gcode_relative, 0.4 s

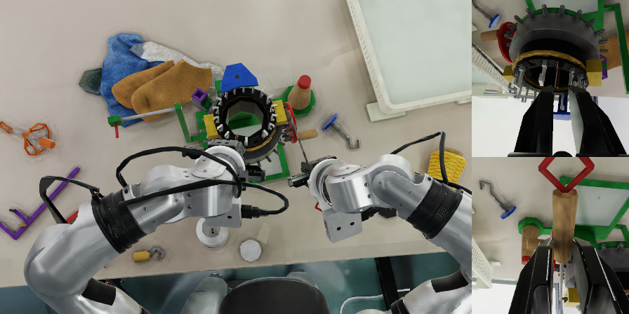R 259 -88 187, 33 11 -94, -30 95 0, 14. L 289 38 247, 54 -16 -83, 12 99 -12, 12. Camera 90 39 927, 26 -1 -96, -4 -100 0

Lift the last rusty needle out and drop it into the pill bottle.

T1 G91 G1 X0.0 Y0.0 Z0.0 A0.0 B0.0 C0.0 S0.0
T2 G91 G1 X1.4 Y-0.9 Z1.3 A5.1 B-5.5 C-10.0 S11.6
